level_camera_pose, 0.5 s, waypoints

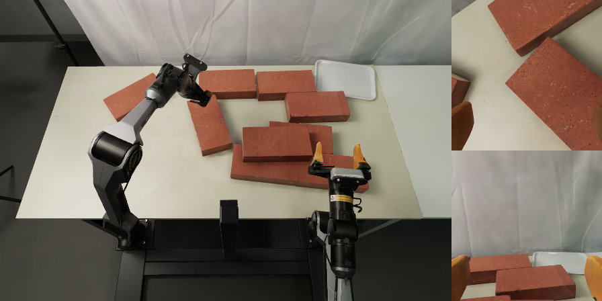R 309 695 359, 11 -9 99, 99 3 -10, 100. L -120 755 616, 10 87 48, 85 17 -49, 100. Camera 952, -1 89 46, 100 1 0
R577674340511491599599503490100 L470689404510587548585517451100

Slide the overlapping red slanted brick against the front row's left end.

L491713410502595532572520434100
